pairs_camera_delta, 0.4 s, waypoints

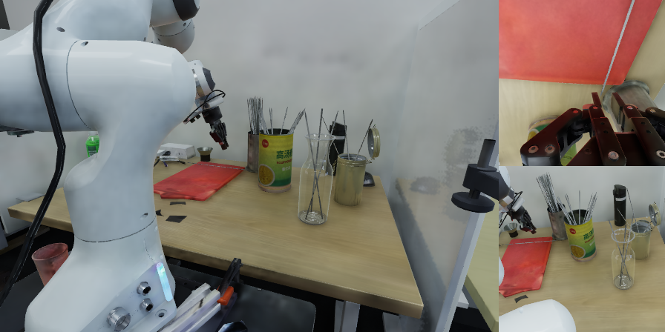R -105 -86 1100, 32 88 34, 19 -41 89, 20. Camera 386, 0 -95 -31

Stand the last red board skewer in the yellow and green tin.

position x=-38 y=+34 z=+71 rotation rx=-1.4 ry=+2.0 rz=+17.1 grip=-1
